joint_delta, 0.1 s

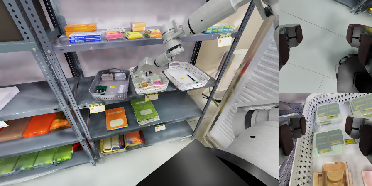R joints 44 64 104 89 -118 18 116, 751 -496 87, 78 -10 -62, -36 -88 -30, 93. L joints 30 52 98 107 -58 -138 150, 450 435 -68, 28 -2 -96, 1 -100 3, 102. Torso joints 169. Base. Head -33 38. Camera 46 -33 545, 67 -42 -61, -54 -84 -1

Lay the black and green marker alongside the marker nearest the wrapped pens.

R518498485497550485447499 B500500500
